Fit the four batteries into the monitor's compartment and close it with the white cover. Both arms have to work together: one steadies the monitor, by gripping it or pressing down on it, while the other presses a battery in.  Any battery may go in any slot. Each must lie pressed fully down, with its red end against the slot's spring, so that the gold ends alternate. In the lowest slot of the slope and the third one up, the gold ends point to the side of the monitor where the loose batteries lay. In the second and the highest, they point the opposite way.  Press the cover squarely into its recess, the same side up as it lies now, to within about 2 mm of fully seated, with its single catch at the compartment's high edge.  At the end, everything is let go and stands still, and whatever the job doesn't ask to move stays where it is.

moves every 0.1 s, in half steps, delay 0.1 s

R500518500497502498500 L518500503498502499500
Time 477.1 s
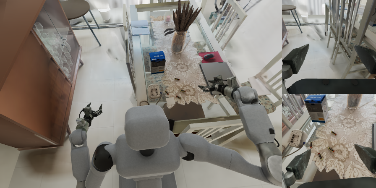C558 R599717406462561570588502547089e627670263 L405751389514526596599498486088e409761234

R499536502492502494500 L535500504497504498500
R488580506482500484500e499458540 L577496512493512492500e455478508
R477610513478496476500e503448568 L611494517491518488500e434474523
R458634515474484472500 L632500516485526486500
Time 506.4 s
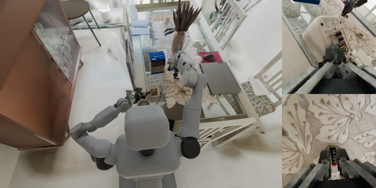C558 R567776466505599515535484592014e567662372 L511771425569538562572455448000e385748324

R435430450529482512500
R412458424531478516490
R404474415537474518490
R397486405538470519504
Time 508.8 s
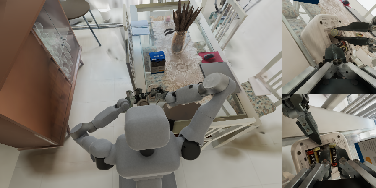C558 R513769430459562567511430571013e589647355 L512772425570537562571454447000e385749324

R510500503 L494514501
R514500505500500500490 L494514501
R511502506502504491490 L494514501
R508504506504508485504 L494514501
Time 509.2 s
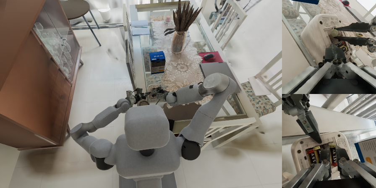C558 R513770430459562567510430571013e588647355 L512772425570537562571454447000e385749324

R504506505506510479500 L493514499
R501510506506510476500 L493514499
R499510504504508478490 L493514499
R499508504505508481490 L493514499
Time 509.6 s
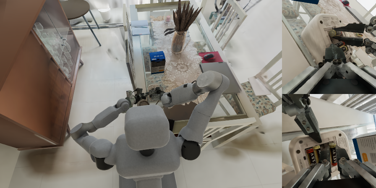C558 R513770431472564571505427568014e581646358 L512772425570536562571454447000e385749324

R500506503503504490514 L493514499
R500502500501500496506 L493514499
L493514499
R501498498 L493514499
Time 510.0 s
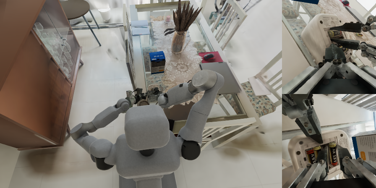C558 R513771431478565573502425567020e576645359 L512772425570536562571454447000e385749324

R502490494 L493514499
R503482490 L493514499
R506484492487498497500 L493514499
R508488496474496495500 L493514499
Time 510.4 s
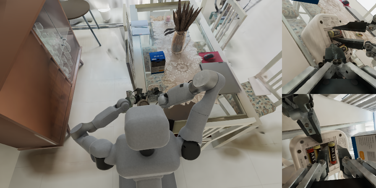C558 R514770429478567571501427569019e576643358 L512772425570536562571454447000e385749324

R507478511471496495500e492456461 L493514499
R506478515468496495500 L493514499
R508480516468496493500 L493502499
R508482519469496494500 L493488499
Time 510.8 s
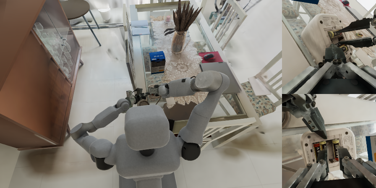C558 R515770427478584550495448585019e575637352 L512772424570537562571454447000e385749324

R504484518475496496500 L494490501
R505486516482498497500 L496492505
R503494510492498497500 L499492502
R502498507 L499492502
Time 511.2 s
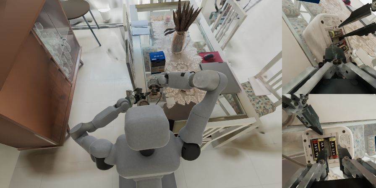C558 R516767429480592534492463593019e572635351 L511772424569538561572454448000e385749324

L499494502
L500494503
L502494501
L502494501
hold
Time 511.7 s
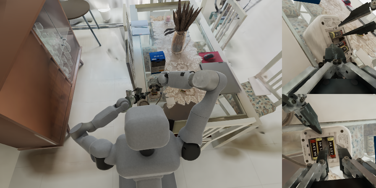C558 R516767430480592534491463593019e572635351 L511771425569538562572455448000e385748324

hold
hold
hold
R499504502500500500488 L501512498
R500508503500500500488 L500524500
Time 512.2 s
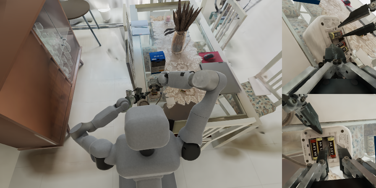C558 R516767430480592534491464593018e572635351 L511771425569538562572455447000e385748324

R502508504500500500491 L498524499
R501506506 L497518500
R501510508 L494516501
R500516510e509518515 L494516501
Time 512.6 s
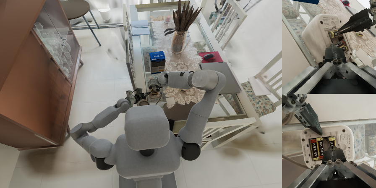C558 R516769430480592534491464593005e572636353 L512772425570537562571454447000e385749324

R500518510e511520516 L494516501
R497518510 L494516501
R496510505 L494514501
R498508503 L494514501
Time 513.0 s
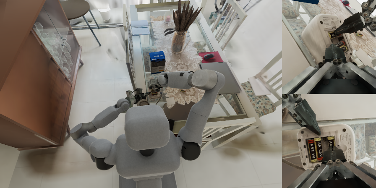C558 R516772431481592534491464593004e572639355 L512772425570537562571454447000e385749324

R497502500 L494502501
R498496499 L494490501
L494490501
L496492502
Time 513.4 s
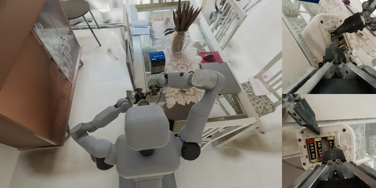C558 R516772431481592534491464593004e572639355 L512772424569538561572454447000e385749324

L499492502
L499492502
L499494502
L500494500
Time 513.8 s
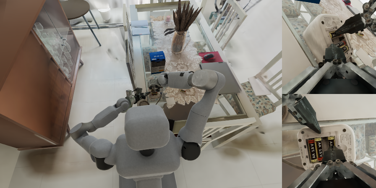C558 R516772431481592534491464593004e573639355 L511771425569538562572455448000e385749324

L503494500
L503496500
hold
hold
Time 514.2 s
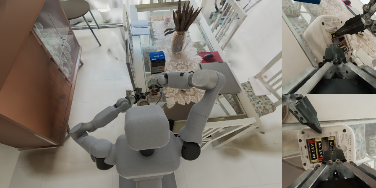C558 R516772431480592534491464593004e573638354 L511771425569538562572455448000e385748324

hold
R504484495
R509470489
R520468490506494499500
R531474493514486498500
R544482496526468495500
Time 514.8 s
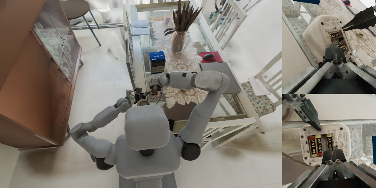C558 R518766430479591537487460591004e576636350 L511771425569538562572455448000e385748324

R552488498535452491500
R565500497533446493505
R571504500532442495505
R574506502528442494507
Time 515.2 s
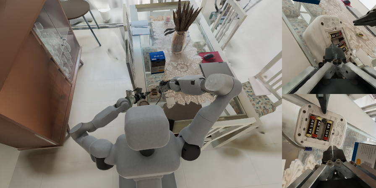C558 R527762432466580549454440566006e585634343 L511771425569538562572455448000e385748324

R570508501526442492505
R565504510524440486506
R563506511520440478500
R556504513518440471506
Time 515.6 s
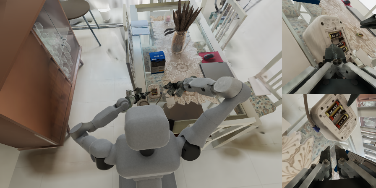C558 R538763432450575543426437524013e594638340 L511771425569538562572455448000e385748324

R553506510515442468505
R549504512510442465506
R546506513508442461500
R539506515506442459505
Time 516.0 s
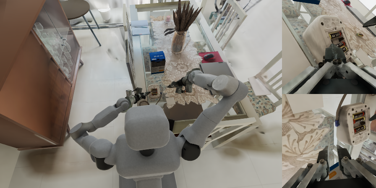C558 R547764432453584528412457480019e592639344 L511771425569538562572455448000e385748324

R537508511503442457500e421490543
R539510512500442454505e403490546
R543514510498442453500
R544516512493444454506
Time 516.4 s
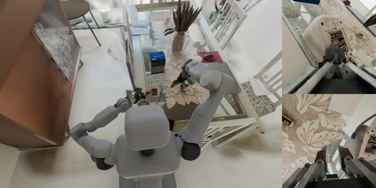C558 R554765433472595512420484442024e577638351 L511771425569538562572455448000e385748324

R541518509491446453500
R541520512488444453500
R541524506483442457500
R545528510483448457500
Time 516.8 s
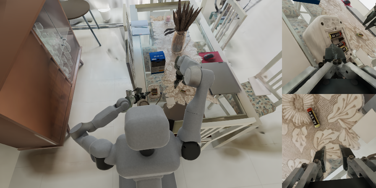C558 R563769434502600499449500414029e561641360 L511771425569538562572455448000e385748324

R548530510482454455500e444548540
R538526507486468466500e474540530
R515522507493484479500
R508512503497494488500
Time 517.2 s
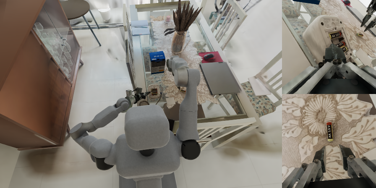C558 R572774435530595493476500403029e551648366 L511771425569538562572455448000e385748324

R502506501e502506504
R504502501e510502500
hold
hold
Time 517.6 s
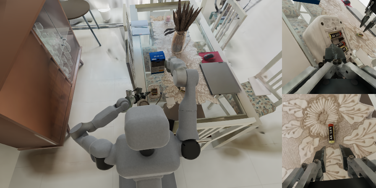C558 R572774435533594493478500403029e550650368 L511771425569538562572455448000e385748324

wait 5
R506514499500504500495
R510528497500510500495
R514538495500510500495e535524514
R515540497e540524513
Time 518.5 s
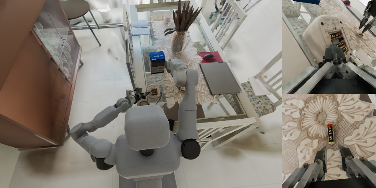C558 R574778435534594491474501404025e551652369 L511771425569538562572455448000e385748324

R504536498
R502526497
R503512500502502501484
R500506500500502503484
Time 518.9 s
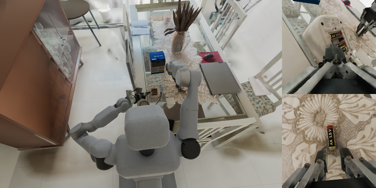C558 R576784434533594491472501404021e556656371 L511771425569538562572455448000e385748324

R500502500499500502489e517504501
R499502502500500500495e516502499
R496502499502500501495
R496502499502500501495
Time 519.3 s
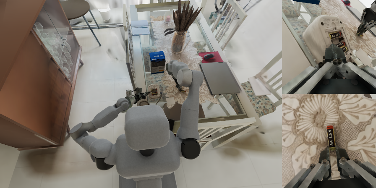C558 R576784434533594491471501404013e558656371 L511771425569538562572455448000e385748324

hold
hold
hold
hold
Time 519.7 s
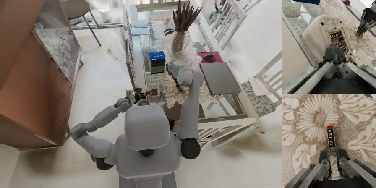C558 R576784434533594491471501404013e558656371 L511771425569538562572455448000e385748324

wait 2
R493484499
R490468497
R487454500504506508490
R486450502509512517490
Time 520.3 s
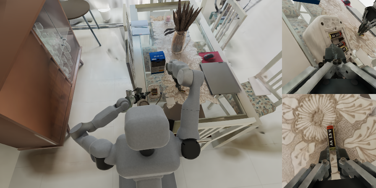C558 R574781433531595491471500404013e560653369 L511771425569538562572455448000e385748324

R483450499518530529504
R478452498525544537500
R476458494525554540490
R473466492521558542490e571460438
